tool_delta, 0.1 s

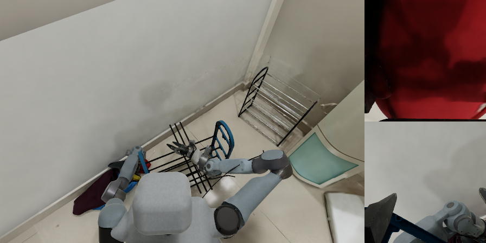R -76 1107 554, -87 0 50, 32 77 55, 92. L -339 1583 593, -9 99 7, 31 -4 95, 96. Camera 1591, 0 84 54, 100 0 0

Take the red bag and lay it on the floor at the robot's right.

R500500500500500500501 L499500494500500500494
